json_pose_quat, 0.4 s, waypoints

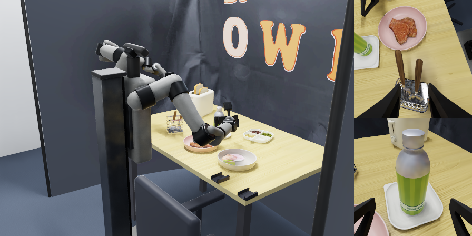R 565 -38 133, 41 88 -26, 91 -42 0, 88. L 396 234 248, -2 -67 -74, -98 16 -12, 33. Base. Camera -733 -1448 843, 54 77 -34, 82 -57 0
{"right": {"position": [0.565, -0.038, 0.133], "rotation": [0.327, -0.669, -0.428, -0.513], "gripper": 0.088}, "left": {"position": [0.396, 0.234, 0.248], "rotation": [0.236, 0.589, -0.724, 0.271], "gripper": 0.033}, "base": [0.000, 0.000, 0.000]}

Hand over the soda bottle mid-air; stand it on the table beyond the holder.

{"right": {"position": [0.605, 0.041, 0.114], "rotation": [0.331, -0.669, -0.418, -0.518], "gripper": 0.089}, "left": {"gripper": 0.034}}
